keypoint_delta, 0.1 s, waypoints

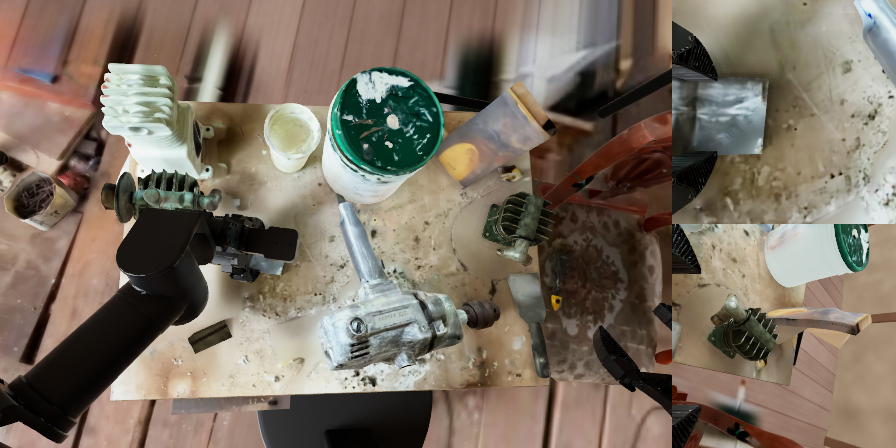R 521 624 -23, -26 59 76, 95 3 30, 105. L -59 846 86, 25 97 -3, -13 0 -99, 63. Camera 859, 11 98 17, 99 -12 0

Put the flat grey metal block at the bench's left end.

L500492500505500540495500460
